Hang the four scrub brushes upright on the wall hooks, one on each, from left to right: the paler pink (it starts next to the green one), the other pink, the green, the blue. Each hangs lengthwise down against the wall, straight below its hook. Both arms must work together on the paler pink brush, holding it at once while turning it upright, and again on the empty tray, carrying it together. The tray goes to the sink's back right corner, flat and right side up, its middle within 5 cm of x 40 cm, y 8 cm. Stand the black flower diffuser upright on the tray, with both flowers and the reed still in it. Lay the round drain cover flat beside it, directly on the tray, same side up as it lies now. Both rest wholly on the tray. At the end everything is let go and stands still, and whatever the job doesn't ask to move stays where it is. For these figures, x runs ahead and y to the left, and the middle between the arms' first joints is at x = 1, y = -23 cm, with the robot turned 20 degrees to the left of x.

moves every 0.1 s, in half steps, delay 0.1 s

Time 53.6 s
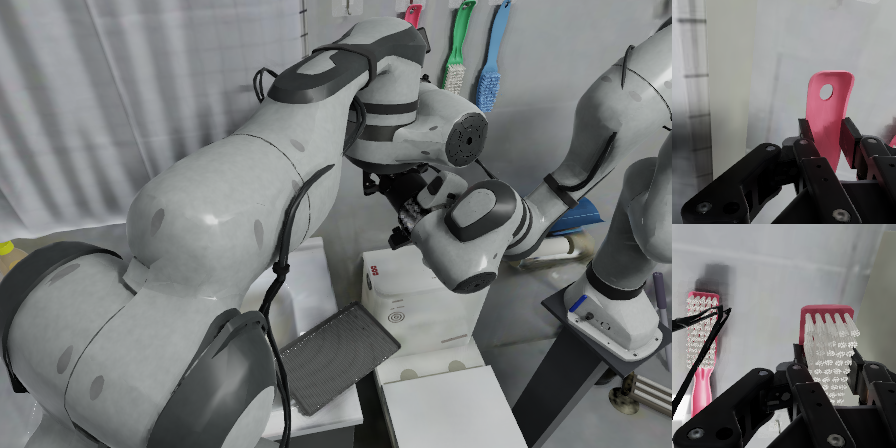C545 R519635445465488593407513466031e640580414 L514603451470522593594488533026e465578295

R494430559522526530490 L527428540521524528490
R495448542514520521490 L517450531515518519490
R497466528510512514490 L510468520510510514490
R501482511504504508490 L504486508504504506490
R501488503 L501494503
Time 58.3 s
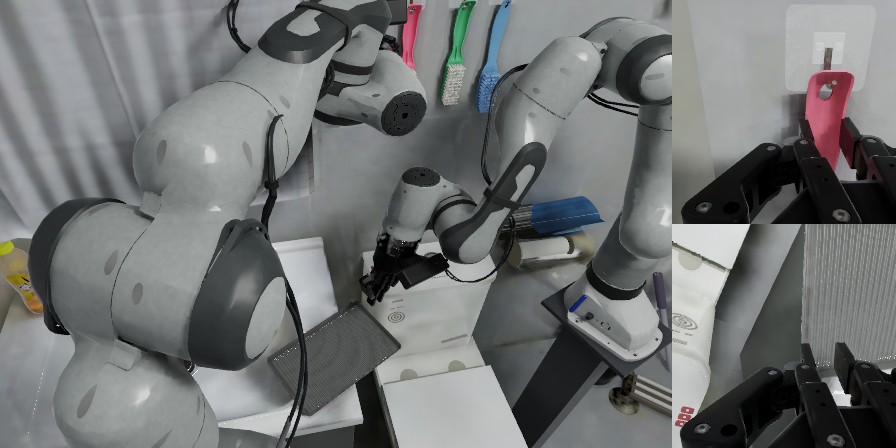C545 R522727411480597486424476440021e621589436 L507595475480510598598499520025e464578312

hold
R495496503
R497496503
R497496503
R496496505
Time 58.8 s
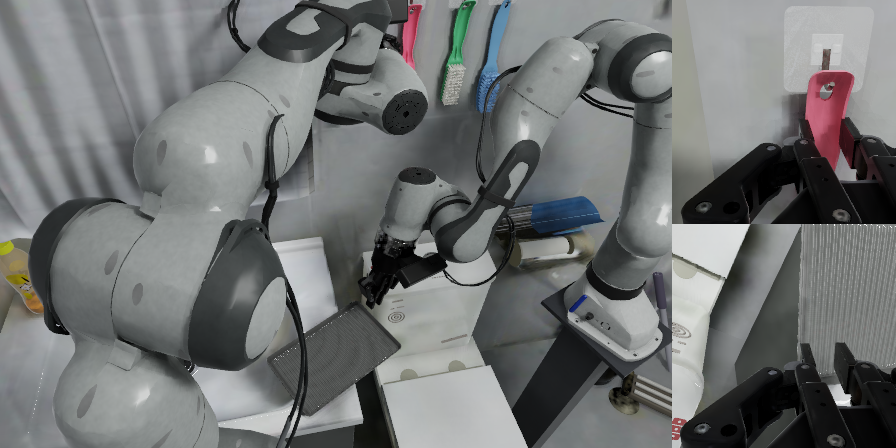C545 R523727410481597484424475440021e620590438 L507595475480510598598499520025e464578312

R496496505
R496498505
R496498505
R496498505
R494498504
R494498504
R497498501
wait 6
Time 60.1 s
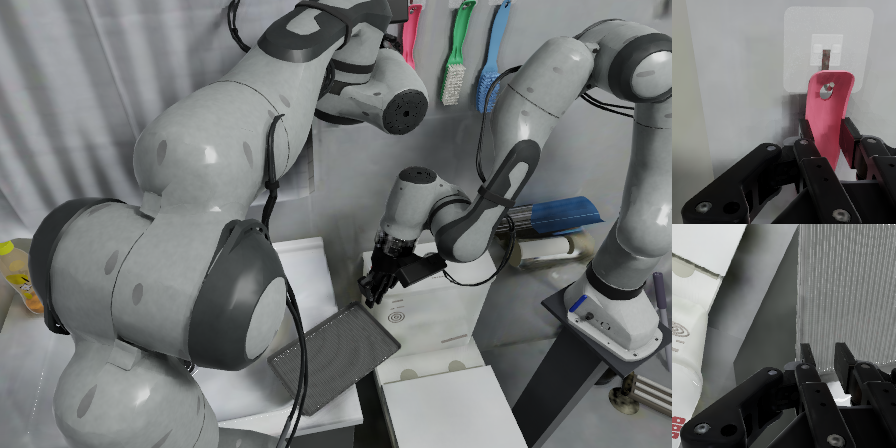C545 R522727411480597484424474440021e620590438 L507595475480510598598499520025e464578312

L501500498500500500522
L501500498500500500522
L499500497500500500522
L499502497500500500514
L503504476500500500505
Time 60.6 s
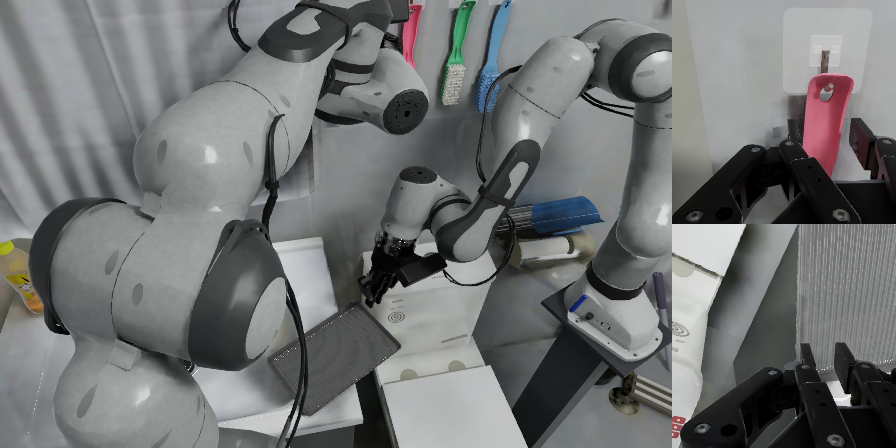C545 R522727411479596484424474440021e620590438 L507594475480510598598499520047e464578310

L508506454
L513510412
L517512388
L516524377499494496500
L512530382497488489500
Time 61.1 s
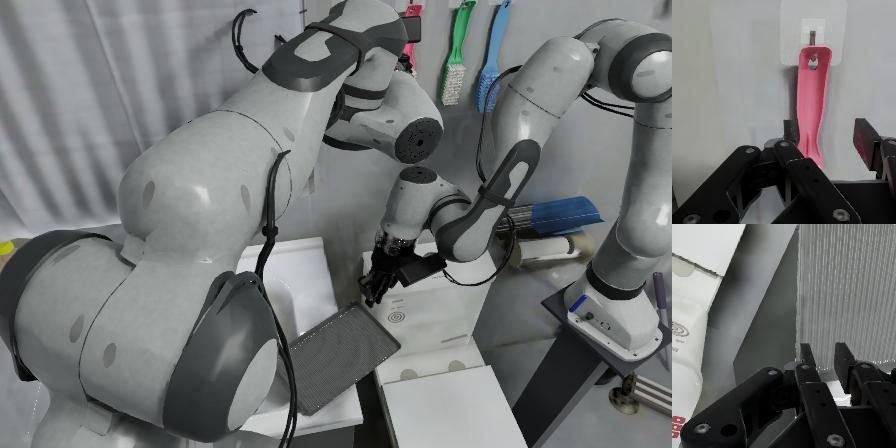C545 R522727411479596484424474440021e621590438 L511597454480510597598498520047e464578296

L507552385495478482500
L506562382493472475500
L502580381491464468500
L500586389491460462500
L496590394492458460500
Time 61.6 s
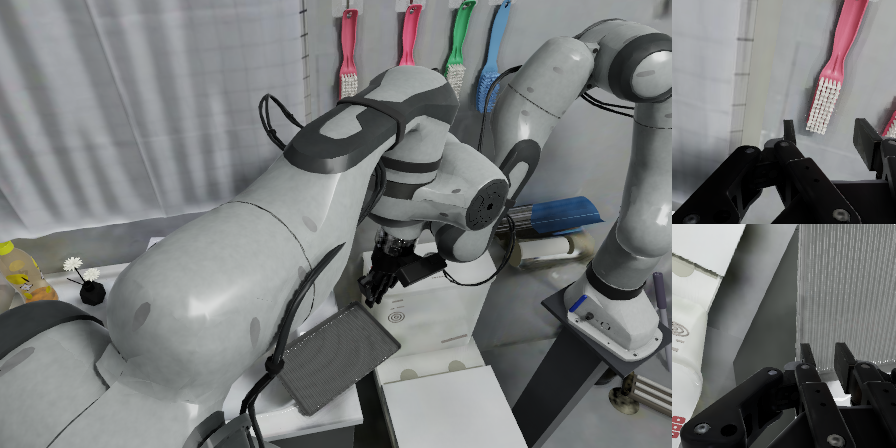C545 R522727411479596484424474440021e621590438 L513614425459524588585476547047e463580279

L500588395492458460500
L497590396491458462500
L496594400491458462500
L494604408492458460500
L494606414491460462500
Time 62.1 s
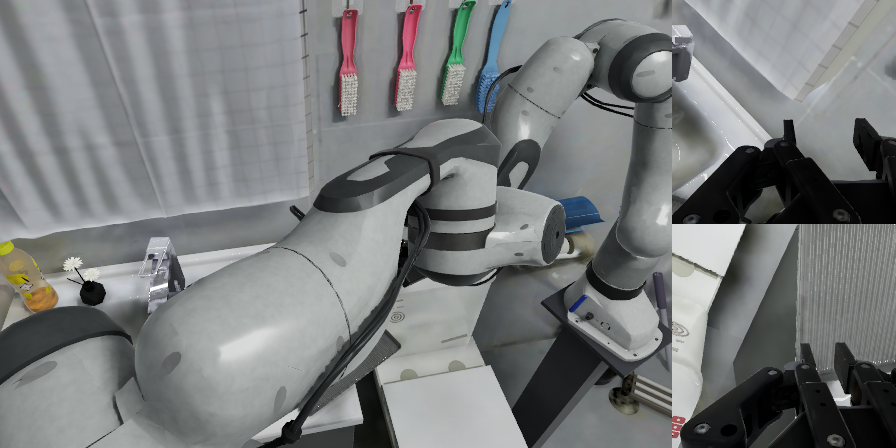C545 R522727411479596484424474440021e621590438 L513640399442549565548455576047e464581276

L491610422491462462495
L488614425493462462495
L484620432493462464494
L484622438495464465500
L482622446495464465493
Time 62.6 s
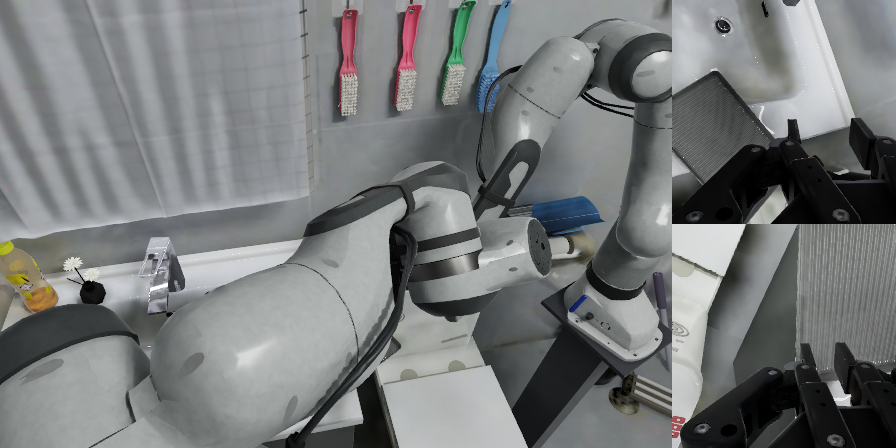C545 R522727411479596484424474440021e621590438 L510670380444573540502453588039e464580277

L480624452494466467495
L478626457494468467492
L479630460496468467495
L477632461494468467492
L479632462493468468495
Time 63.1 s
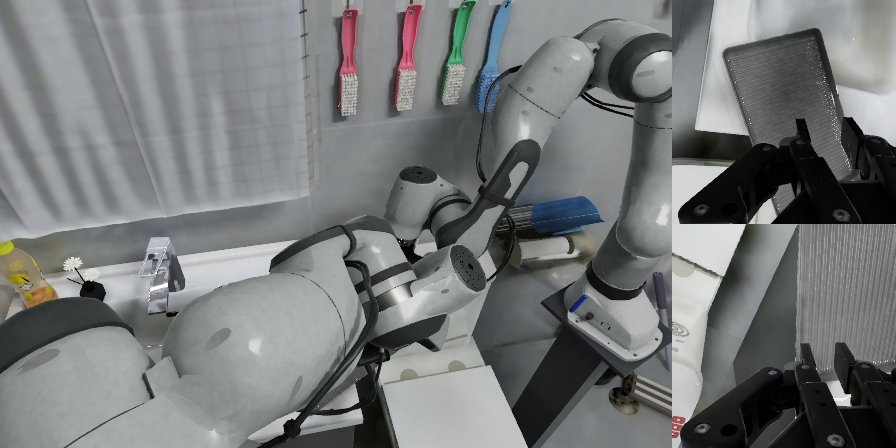C545 R522727411479596484424474440021e621590438 L505703368459589519462464585028e465580280

L481618469495472471493
L484608470496474473500
L490572480498482480500
L492546487499490489500
L497514497501496496500
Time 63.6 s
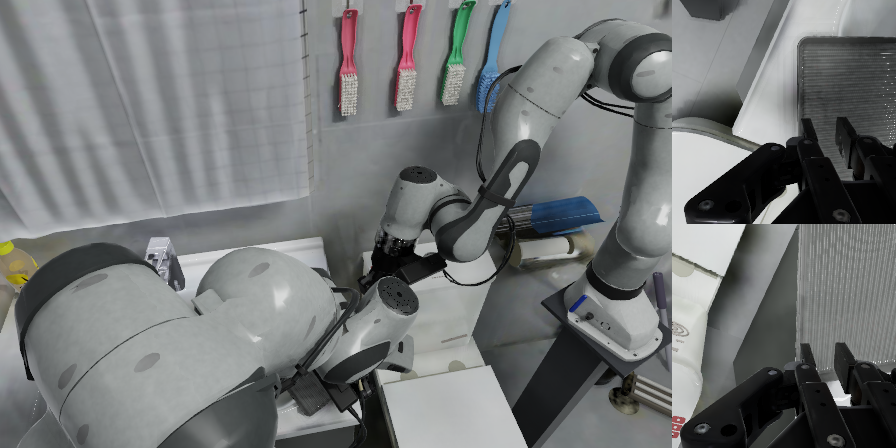C545 R522727411479596484424474440021e620590438 L501726361475596509440478577021e467578291

L498504499
hold
hold
R502520501 L496520501
R502540501 L496540501
R500552500 L497552501
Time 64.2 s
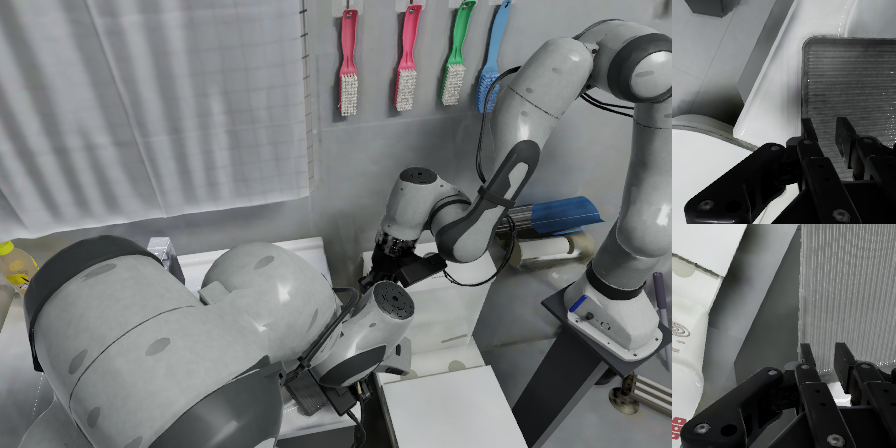C545 R523730411480597484424474440021e619591438 L501730361475596509440477577021e468578296

R496548499 L499546502
R496532501 L499532504
R496528501 L500528500
R497522501 L499522502
R496522501 L499520502
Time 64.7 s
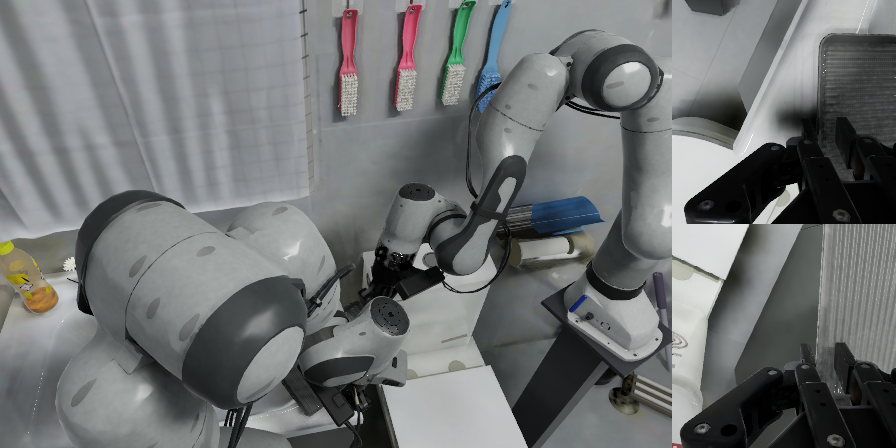C545 R523739411479596483424474440021e613595440 L501739361475596509440478577021e471579311

R496512499 L502510501
R496506499 L500504500
R497502501501502498479 L500500500500502500479
R499502502501502498479 L498500499500502500479
R497502501503500499481 L498500499500500500482
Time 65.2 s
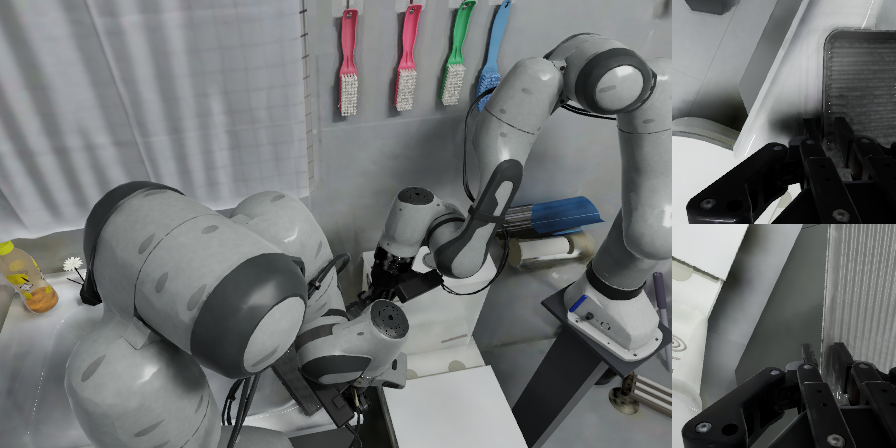C545 R522740411480597483424474441009e611597440 L501740361475597509441478577009e470580315

R498502499502500501490 L498500499500500500492
hold
hold
hold
R500486500 L498486499
R500472500 L498470499
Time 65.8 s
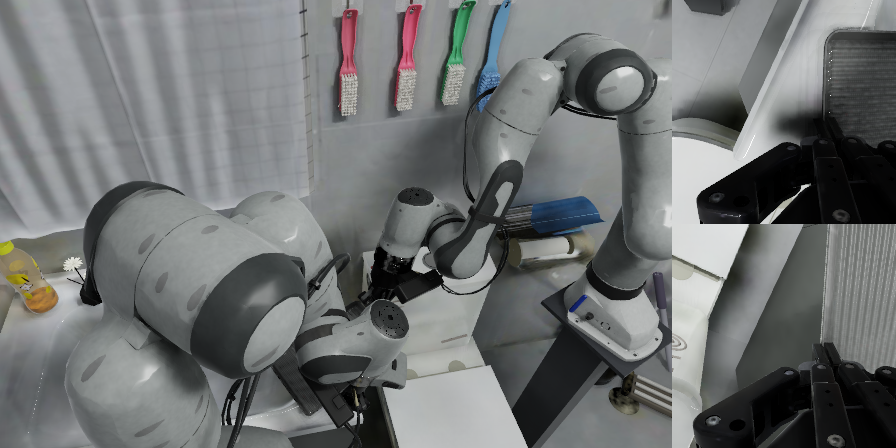C545 R522740411479597484424474441003e612596439 L501740361475597508441478577004e470579312

R500458500 L501458498
R503460499 L503458497
R502480501 L503478499
R501494503 L500494500
hold
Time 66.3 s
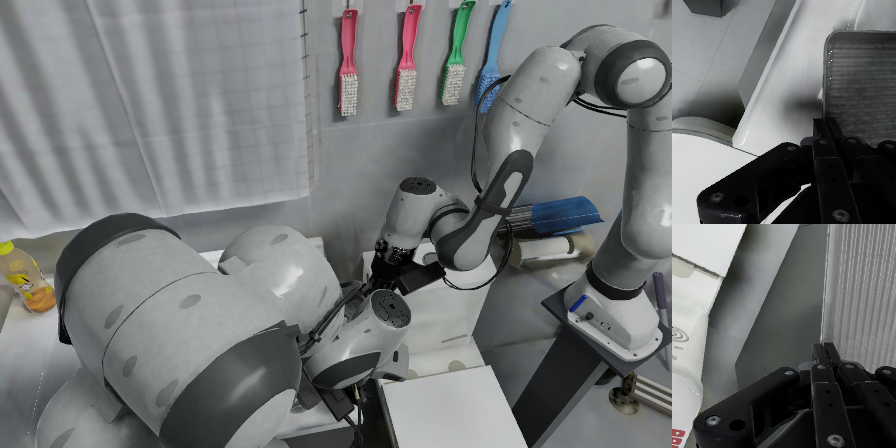C545 R522733411479597484424474441003e616593438 L501733361475596509441478577003e470578300

hold
hold
R491500514500504500497 L484502516500504500497
R485500529500508500497 L471502533500508500497
R472502550500514500497 L445504560500514500497
R464504560499518497497 L432504575500520500497
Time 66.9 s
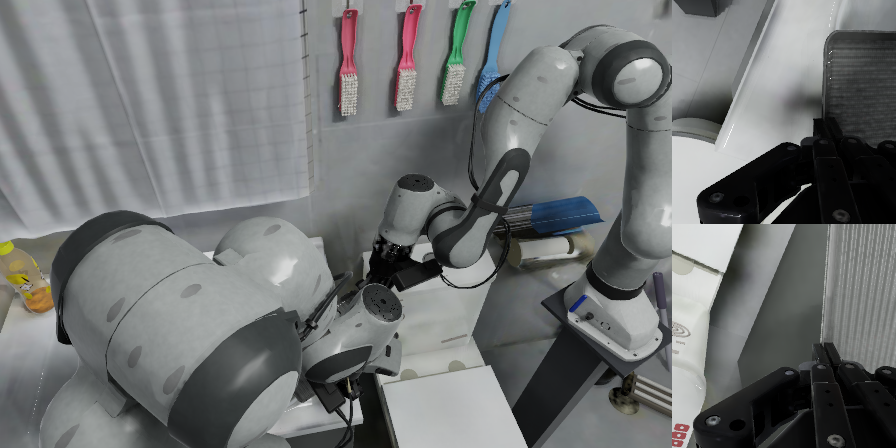C545 R520733416478596485420474446003e615594439 L495733367476596511445477581003e469578304

R460504565501520498497 L425504585500522500497
R459502562501520498497 L425504583500520500497
R462502559500520500497 L428504580500520500497
R460502561500520500497 L428504582500520500497
R458504560500520500497 L427504584498520499497
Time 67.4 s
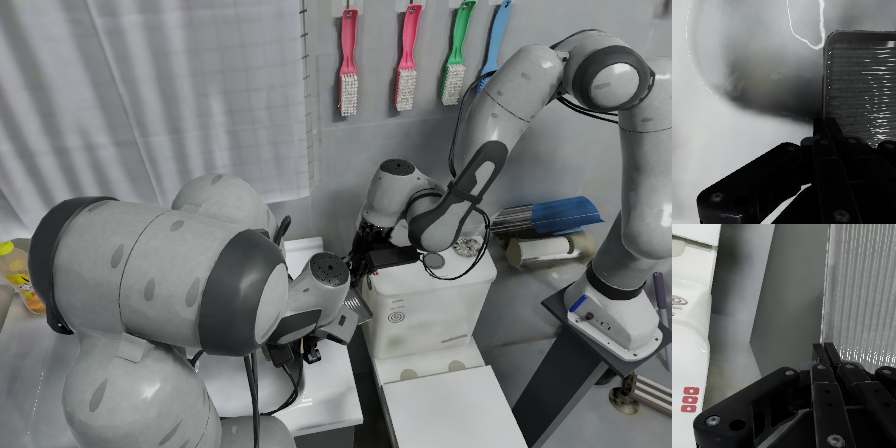C545 R509733432476596489412473462003e612597443 L476733389479596516461477589003e462580317

R458504558501520498497 L428506582499520502497
R460504554501518498497 L433504579499520502497
R462504553501518498497 L436504576499520502497
R474510536501512498497 L456512553498514499497
R483518522503506499497 L473520531500508500497
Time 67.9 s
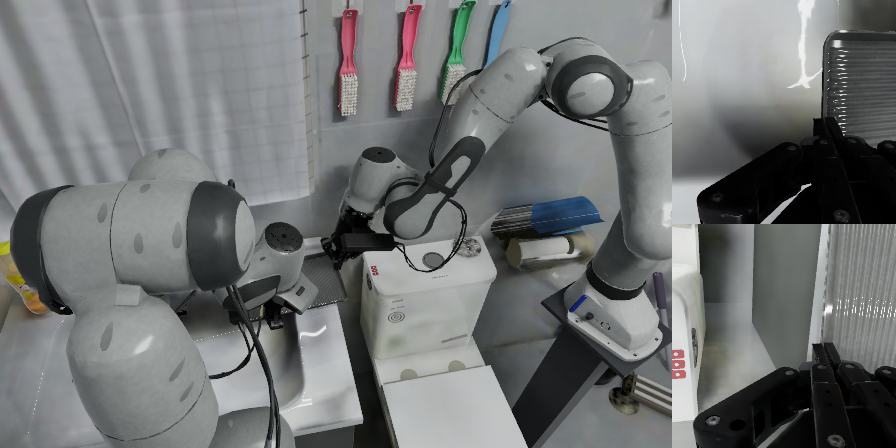C545 R499735446475596493406474477003e607602445 L459734409481597519477477595003e453583329

R494524506 L491524510
R494522504 L492522506
R499522504 L497520503
R499520502 L497518503
R499512502 L497510501
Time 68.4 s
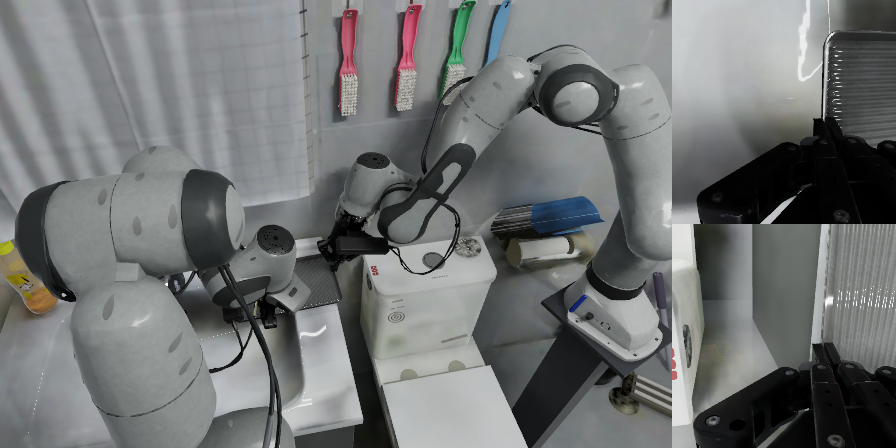C545 R499740447475597494406474477003e604605445 L458740411482596519478477595003e450586336

R500506500 L498506499
hold
hold
R500502500500502500514 L500502500500500500514
R500502500500502500511 L500500500498500499511
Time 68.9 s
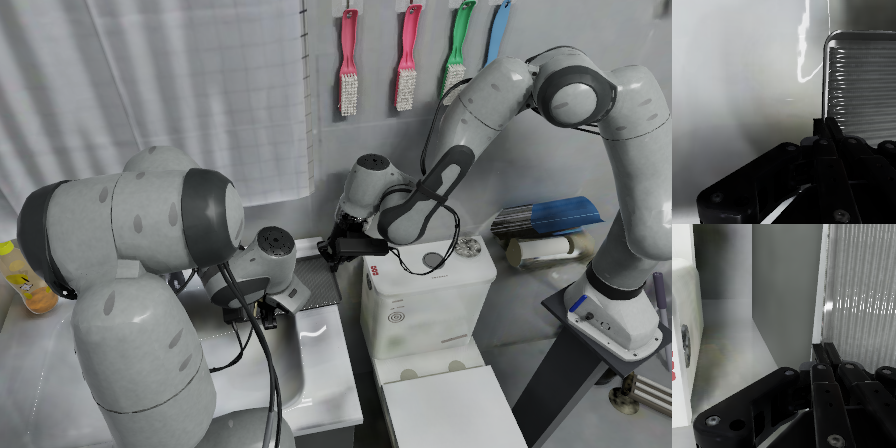C545 R498740447475597494406474478003e604606445 L458740411482596519478477595004e450587336

R500500500500500500510 L500500500498500499510
hold
R506476500 L504474495
R515458500 L507454492
R535450501508484494500 L483422474501486503500
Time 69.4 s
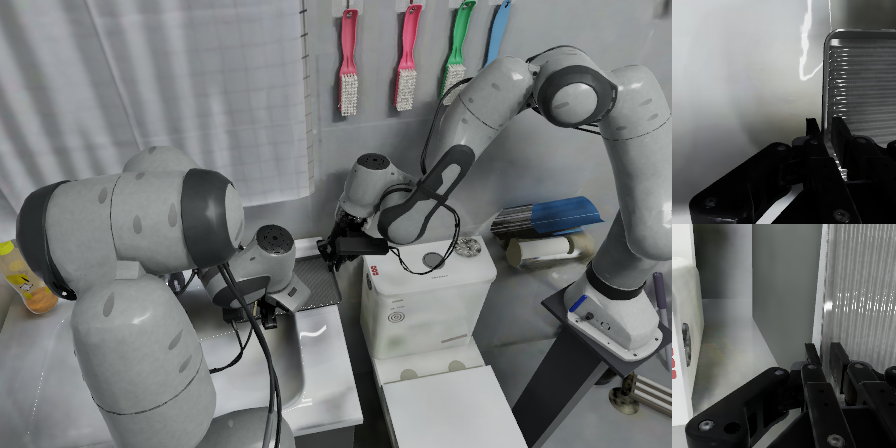C545 R499737448474597494406474478014e606604444 L459737410482597518478478595014e452585330

R551460497514468490500 L461410458499472502500
R566472498521456486508 L435400446499460497500
R575478501524448485508 L428398443499454496500
R579478502526444483512 L414406454497442489510
R575478501526444483506 L408414464496434480510
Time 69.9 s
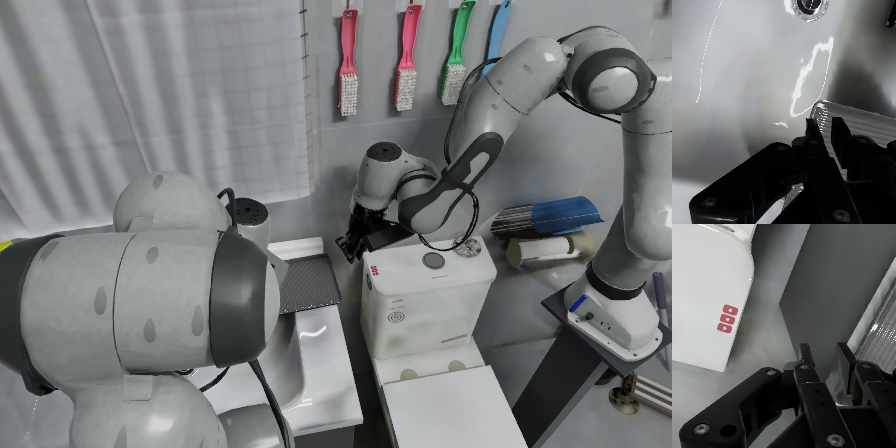C545 R516730448487599505422493437023e616594439 L442712398478597511442478578017e462578304

R575478501528446484510 L401426475495430471516
R577478502528446484506 L402430479496428472509
R578482504524444483511 L411444482493426475516
R579486509523446480506 L420454487491426476508
R579496517521448475513 L432476495488426479513
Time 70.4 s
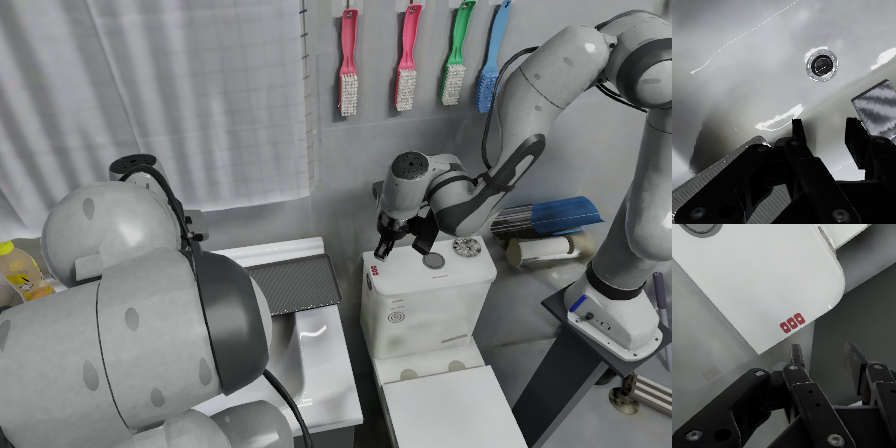C545 R536726449496597524465522409040e626586432 L416696392500600498402500522042e460577297

R579502517519448473508 L437488501485424481506
R575510522517448468517 L445498501483424482511
R578514525515450465510 L445496501481426481506
R577518529514452463518 L443496501480426483510
R574520530515452461510 L446496504480424483506
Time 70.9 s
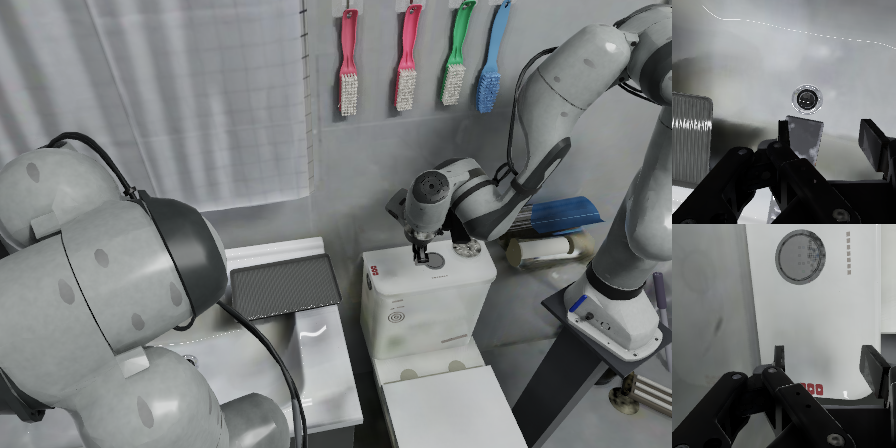C545 R556729455510591540520538410058e630584430 L400695391521597489414513451056e450578309

R576522533515452461519 L446498504483424482510
R574524530514452463511 L444498503483426482506
R576526531512452462517 L444496503483424482510
R576524533513454460509 L446496506482424484506
R573530536510456457509 L446498506487426481509
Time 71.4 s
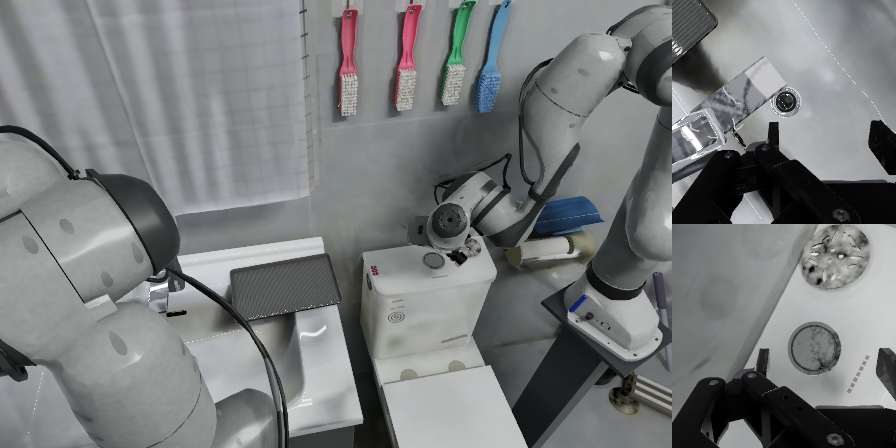C545 R577735464520579558569531435084e628585431 L385696390541591496470509405072e437582319

R571532540506456456500 L445502508488426479505
R568534538503460457500 L445512516497424476507
R564530537504462461500 L446518525504426474500
R543522524502474473500 L450528530517428474505
R527514515501484484500 L451534535525428474500
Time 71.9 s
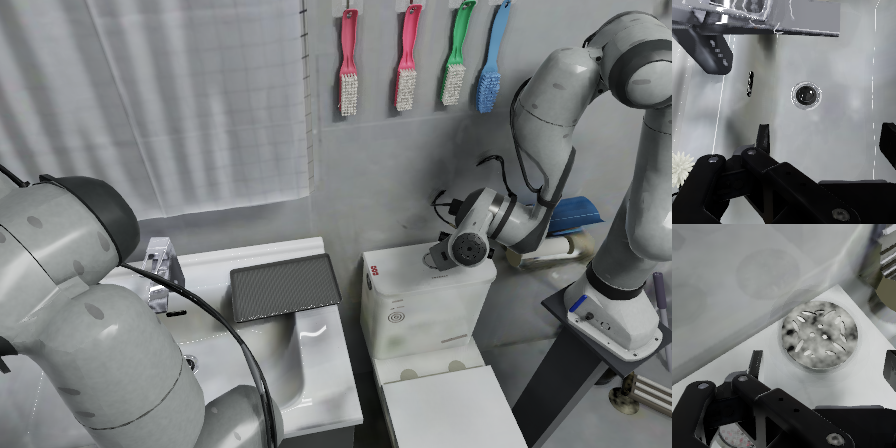C545 R593743473525568569593503464086e623588434 L370700393553580528539506408081e426587322

R508502507501492492500 L452538539529428474500
R504500501 L452538539529428474500
L449538540529430474500
L449538540531430476500
L454534538528434478500
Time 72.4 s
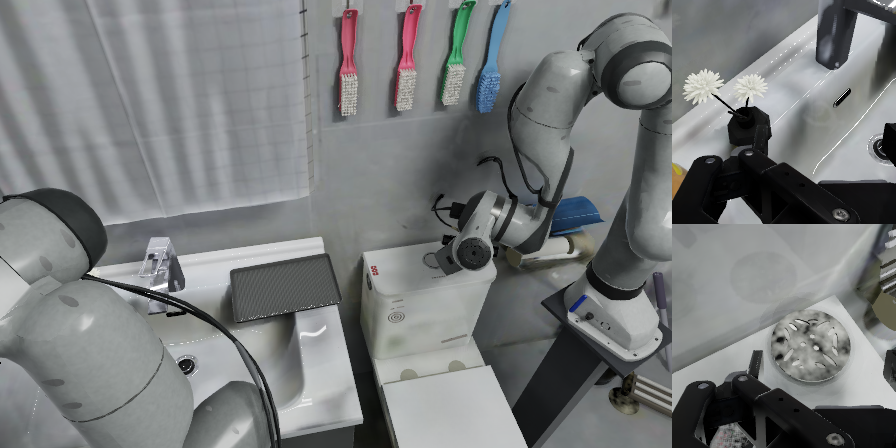C545 R594743474525567570595499467086e621589435 L356711402534555576589507455083e417592323

L456530534525440481500
L471518526517460487505
L480510517513474494505
L491498510505488497500
L497496503
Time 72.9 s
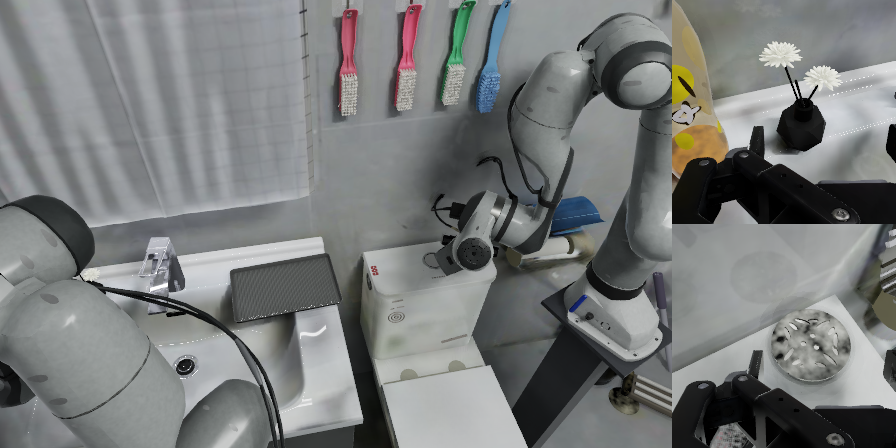C545 R594743474525567570595499467086e621589435 L349717406511541590599500488088e412596325

L501496504
L499494504
L499494502
L499494502
L501496503
L501496504
L501496504
L501494504
L501494504
L499494504
L501494503
R504516514 L502504520502498501487
R508532528 L504514535502498501487
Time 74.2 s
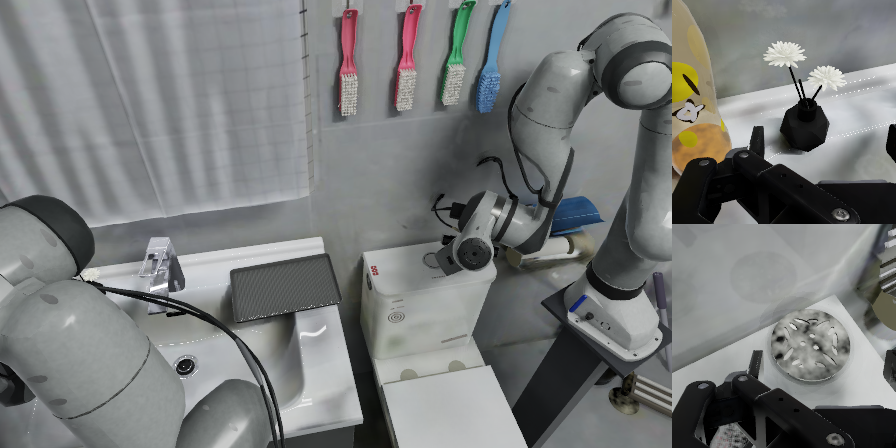C545 R594743475525567570595500468086e620590437 L349717407511541590599499488085e412597326

R512550542 L503530558502494501468
R511556545 L501536568500492500478
R506542533 L500530559500494500473
R503528522 L499520548501496503481
R499518516 L497512537502498501490
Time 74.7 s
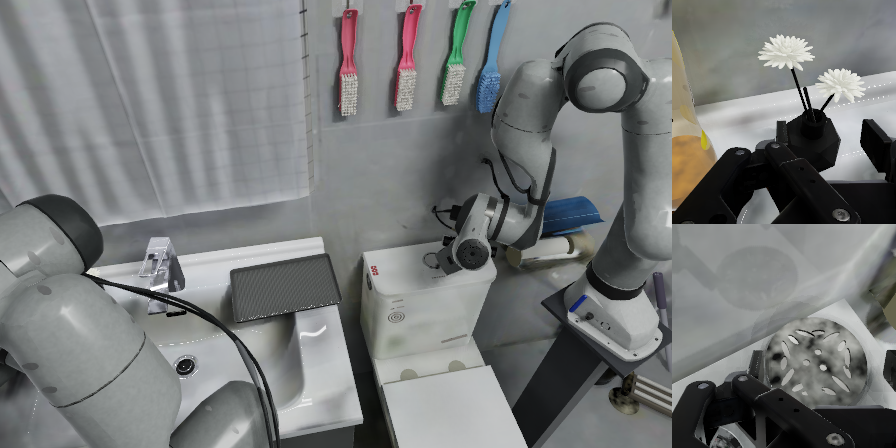C545 R597754483525567570594499467086e614596444 L350725420507541591600500492048e410601332

R503518518 L500514538
R503520516 L501512536
R504518514 L498508531
R499510508 L500502515
R499506504 L498498508
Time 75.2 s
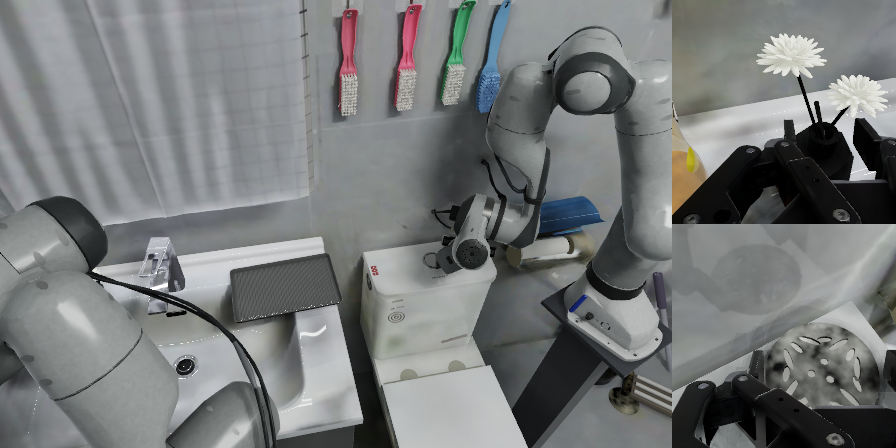C545 R599757486525567570595499467086e612599446 L351728427508542591600499492047e408605335

L499496504
L499496504
R500504500500500500460 L499496504502498501460
R499504502500500500460 L498496506502498501460
R499502502500500500460 L501496504502500501460
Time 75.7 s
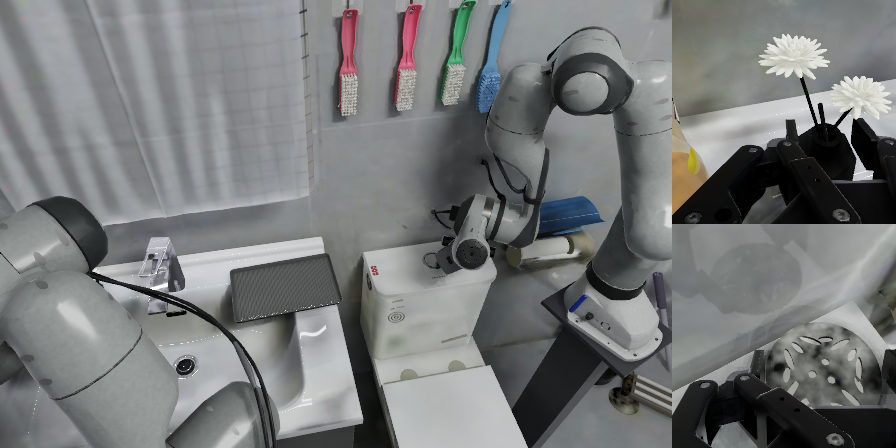C545 R598757486525567570595499467081e612599446 L350728427507541591600499493035e408605336

R499502502500500500460 L501498503502500501466
R499502502500500500460 L501498503500500500475
R499502502500500500460 L501498503500500500478
L499498502500500500478
L499498502500500500478
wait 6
R499492497 L501484498
R499480496 L502470494
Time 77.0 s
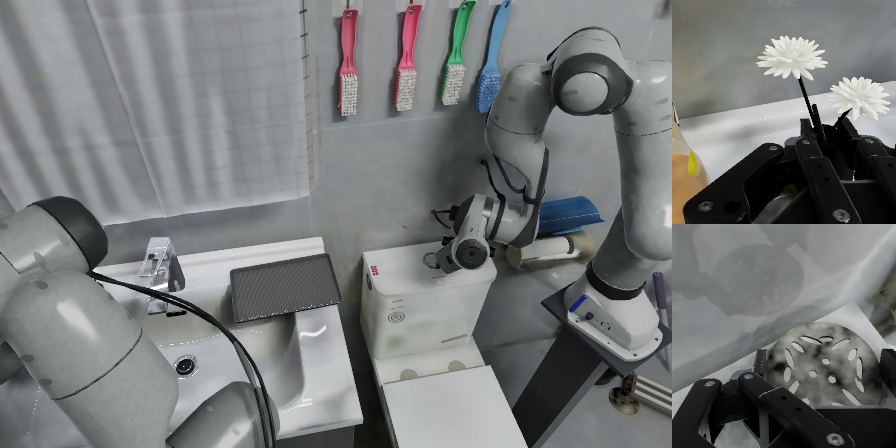C545 R598757487525567570595499467081e612598446 L350727427507541591600500493023e409604335

R494464479 L504464487
R491454463 L507470477
R491462463 L505486483
R495472475 L502494492
R502486492
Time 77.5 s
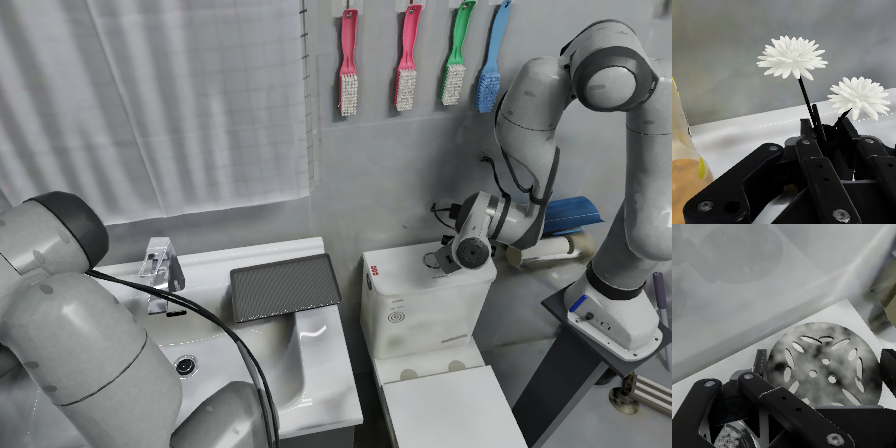C545 R596750481524567570595500468081e616594441 L351722424507541591600500493023e411600332

R503492499
R504494499
R503496499
R503496499
R503496499
R503496499
R503496499
R502496501
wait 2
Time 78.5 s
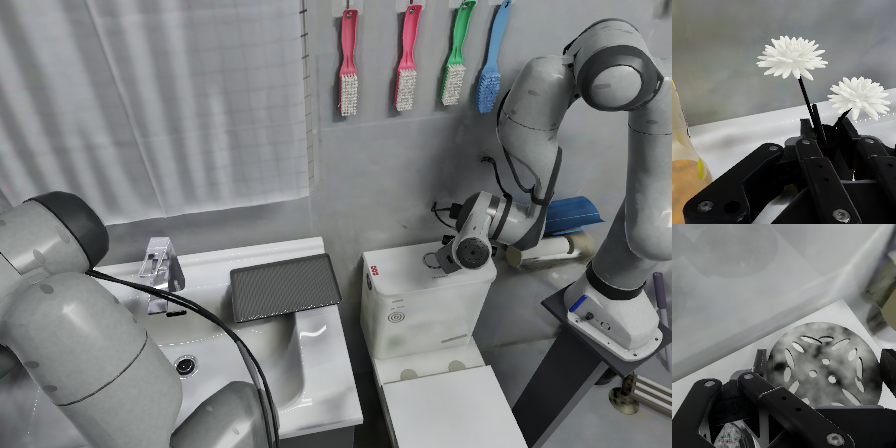C545 R596749480525567570595500467081e617592440 L351722424507541591600500493023e411600332

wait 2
R484488491500496500490 L510486488500506500490
R467478479500494500490 L518474476500512500490
R431456459500488500490 L540444446500526500490
R410442446500482500490 L553424425500536500490
R394438439500480500490 L562412411501540498490
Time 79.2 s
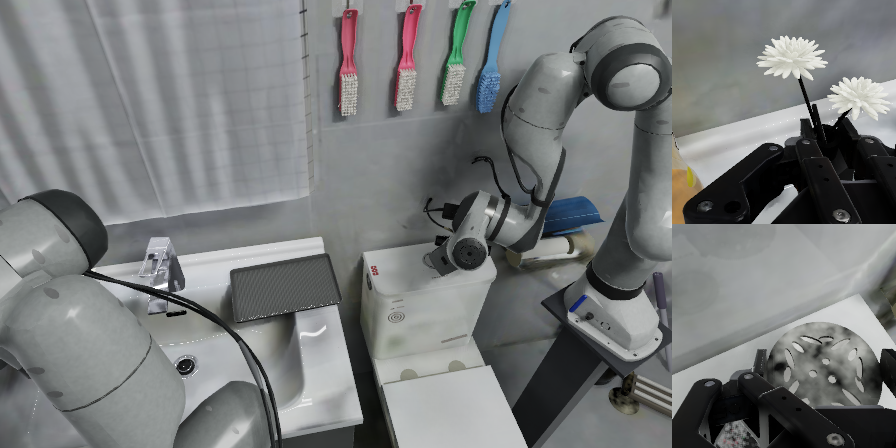C545 R583741473518567572597500476081e620590435 L358712416522541589597500476023e415595327

R395444441500480500490 L562414413500540500490
R389458448500480500490 L569420421498540499490
R385466453500480500490 L572420424498538499490
R384480457501480498490 L594434444498530499490
R381492460501482498490 L611450462498524499490
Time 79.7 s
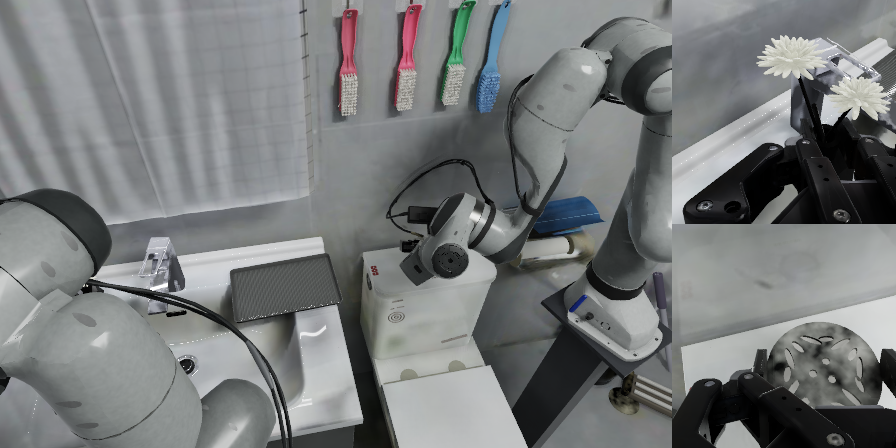C545 R554730459503567574600500496081e619589429 L376691396550540576583500445023e428585314

R379500464500482500490 L628476495500514500490
R375500464502480501490 L626488513
R377502465502478501490 L627502522
R375504464502480501490 L628502526
R374502466500480500490 L626500528
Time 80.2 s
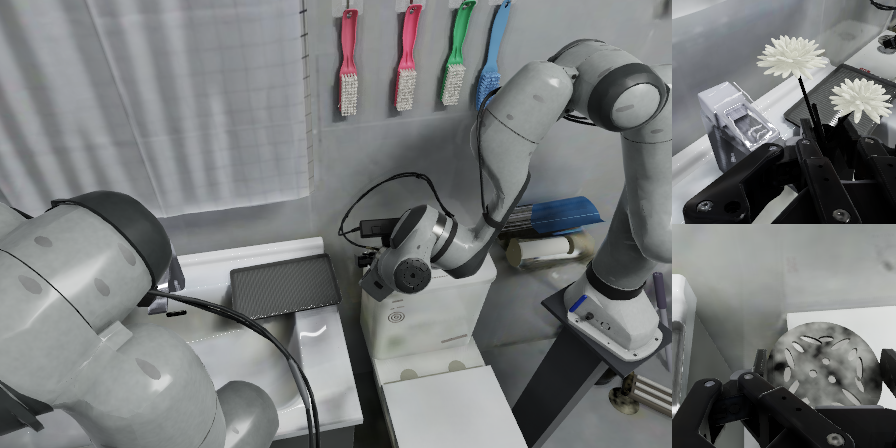C545 R523730449490567573599500514081e607598428 L410688399556540573579500439023e446578306

R374500466500480500490 L621502528
R375502464500480500490 L616516539497496501490
R376502462502480501490 L608528551499492502490
R393508472502482501490 L587548570499488502490
R415512477502486501490 L570558577499486502490
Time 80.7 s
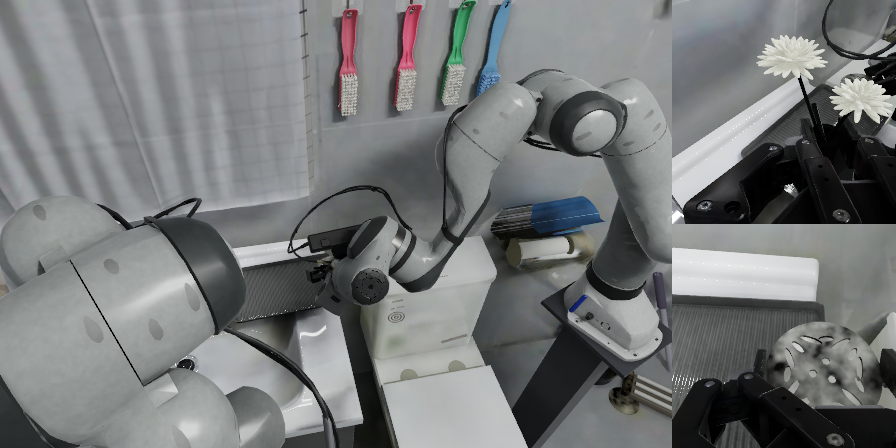C545 R493729440477567570595500532081e596610427 L439692410553540575582499443023e456578304

R449520488500492500490 L548570587499484502490
R469522492 L540572592499484502490
R486526498 L534574591499484502490
R488526498 L537572589499484502490
R490526499 L528564570501486503490
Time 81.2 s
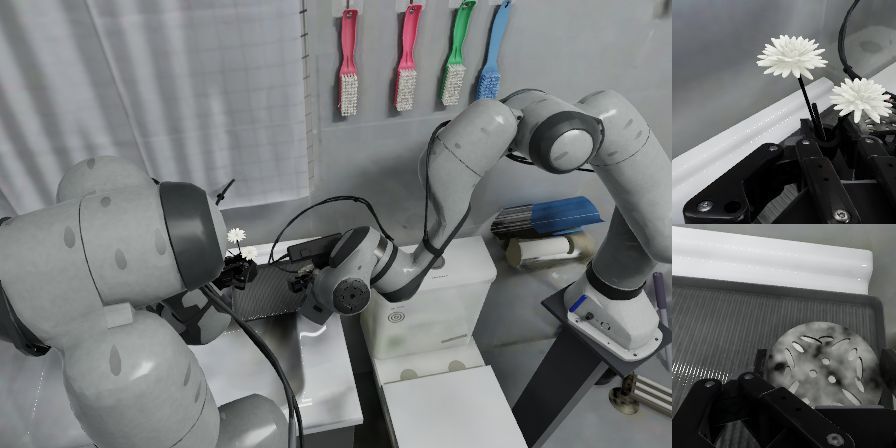C545 R485735438475567569594499535081e591617426 L451710432542541581589499454023e448582323

R492528499 L521554551501490503490
R494524498 L509536526499494502490
R494522498 L504526514
R494512498 L504522506
R496504501 L503526505
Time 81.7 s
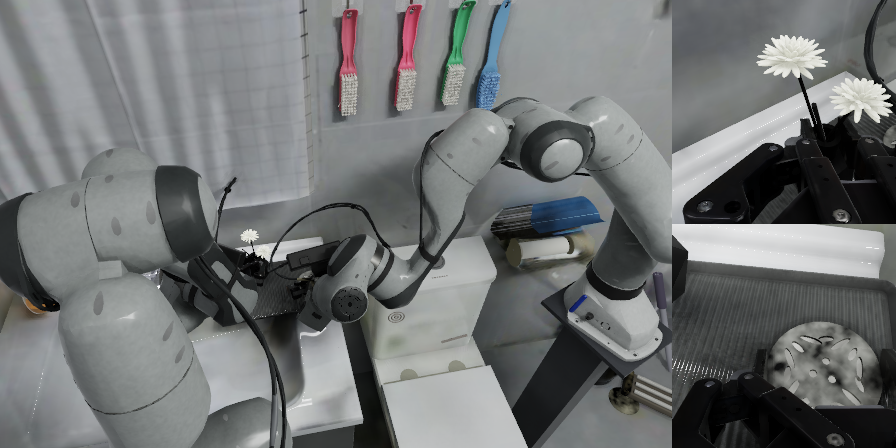C545 R485740438475567569594499535081e589621426 L454720440538541583591500459023e442588337

R496500501 L501530503
L499528502
L500522500
L500520500
L499510502
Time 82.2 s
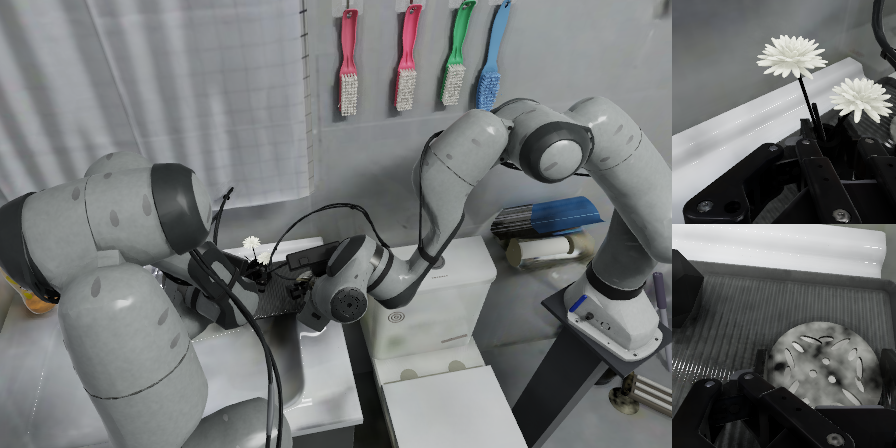C545 R485740438475567569594499535081e589621425 L454726440538541583591500459023e439591341

L499504502
hold
hold
hold
hold
R500500500500498500514 L501500498500498500526
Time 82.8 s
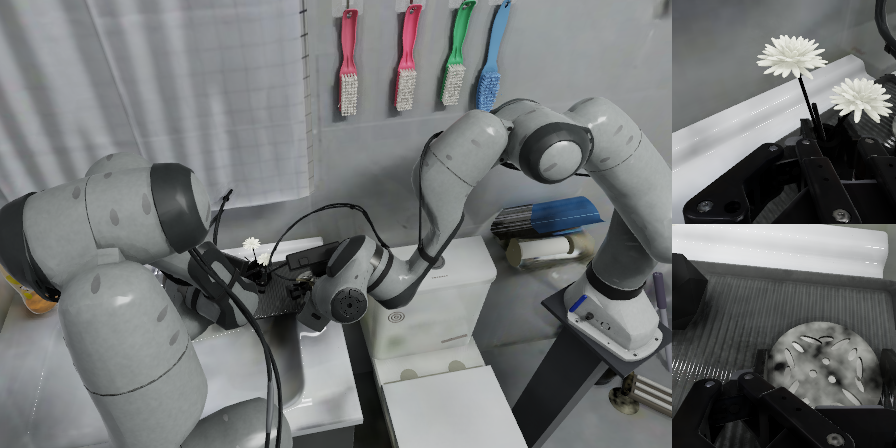C545 R484740438474567570594500535081e589621425 L454727440538541583591500459023e439592342

R500500500500498500506 L501500498500498500526
R502500501500498500506 L501498498500500500526
L501498498500500500517
R507482492 L492490479500500500508
R510466482 L484482459
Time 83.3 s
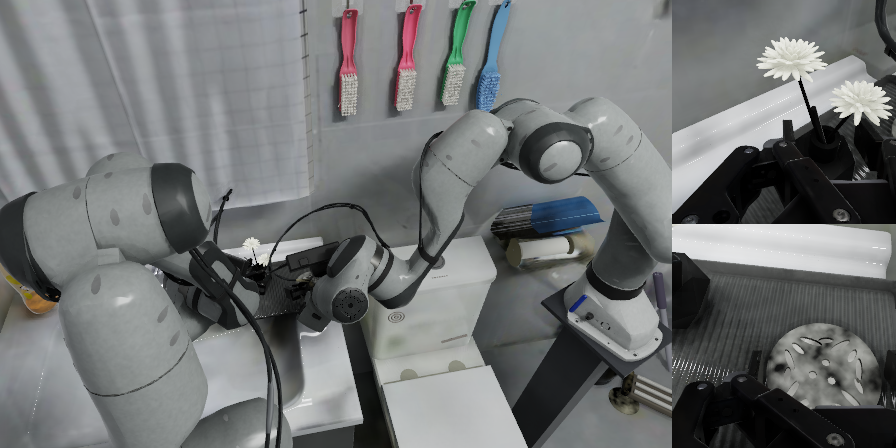C545 R484739438473567569593500536087e590619425 L453726440537541583591500460049e440590339

R526446471 L473468435
R540440467 L467462424
R557440468 L475468435
R564442472 L482476452
R555460480 L494492479
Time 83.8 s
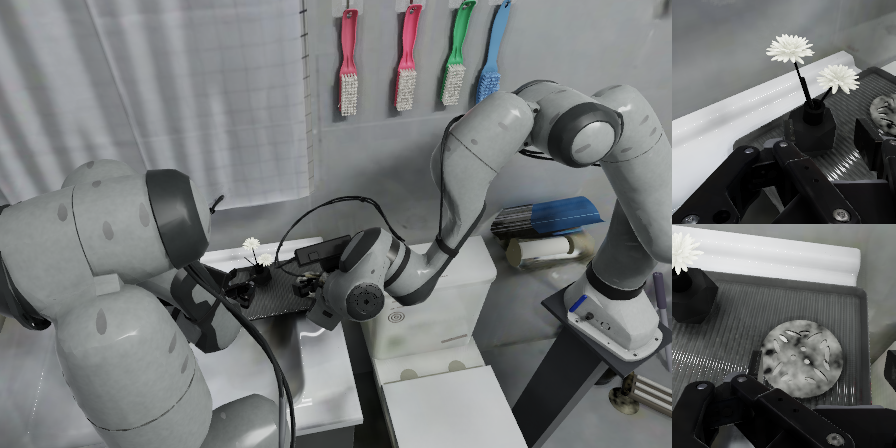C545 R493725430473567569593500537087e596609423 L447719425537541584592500460048e443584329

R538472487 L499498491
R518492495
R508500501
R504502501
hold
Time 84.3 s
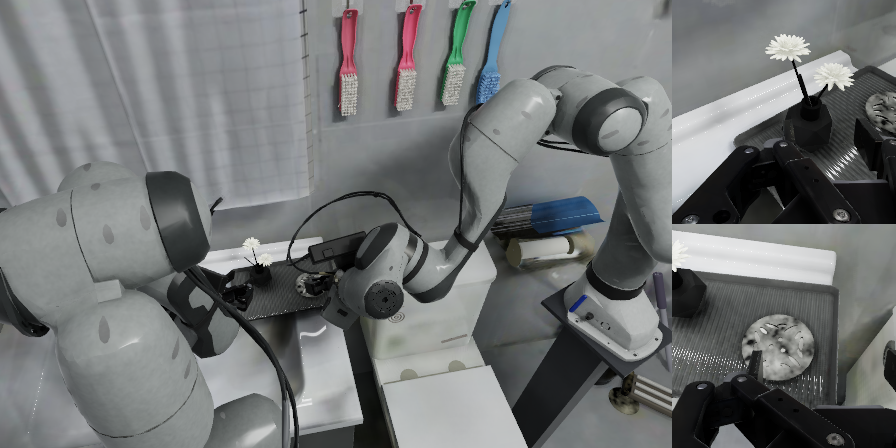C545 R497721428473567569593500536087e601604422 L447718424537541583591500460048e443583327

hold
hold
hold
hold
hold
hold
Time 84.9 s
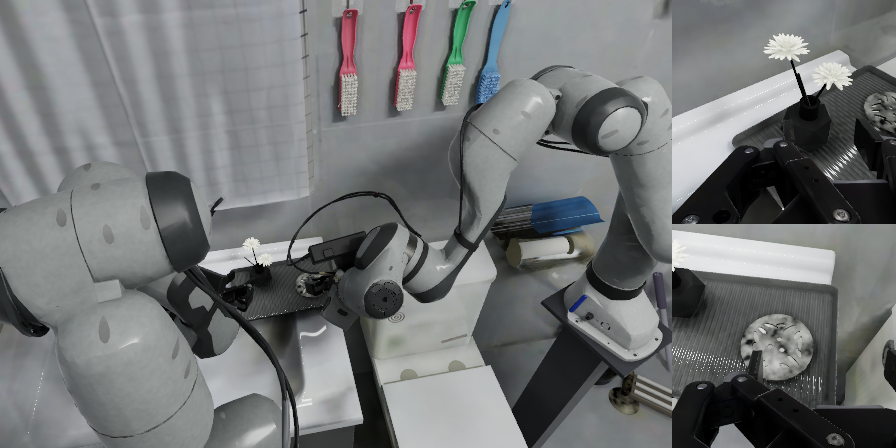C545 R498721428473567569593500536087e601604422 L447718423537541583591500459048e443583327

hold
hold
hold
hold
hold
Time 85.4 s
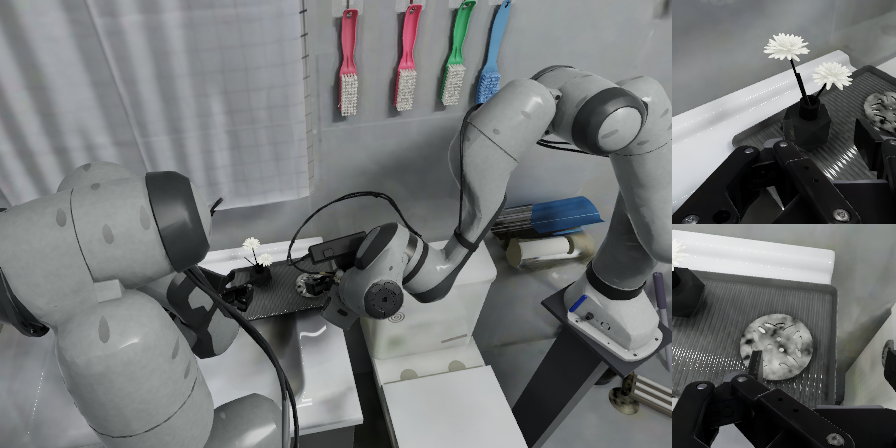C545 R498721428473567569593500536087e601604422 L447718423537541583591500459048e443583327

hold
hold
